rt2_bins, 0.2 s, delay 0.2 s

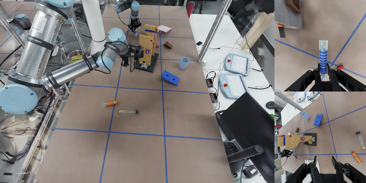R 315 -418 343, 10 44 -89, -19 -87 -46, 58. L 287 369 82, -9 22 -97, -90 -44 -1, 27. Camera 414 -1141 1008, -3 58 -82, 100 6 0

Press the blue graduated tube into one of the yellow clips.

0 128 128 128 128 128 128 86 137 95 137 99 104 139 255
